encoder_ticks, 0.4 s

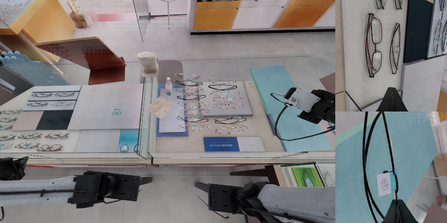R joints -43 96 55 -11 -27 -105, 355 -454 308, 72 -4 -69, 65 -30 70, 2. L joints 96 136 79 -17 40 -13, 59 689 150, 61 28 -74, 74 13 66, 0. Camera 52 0 767, 43 8 -90, 9 -99 -4
1559,3139,2678,1928,1736,857,2,3143,3594,2950,1852,2502,1896,0

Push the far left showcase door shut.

1536,3230,2723,1957,1704,825,0,3112,3603,2948,1858,2538,1896,0
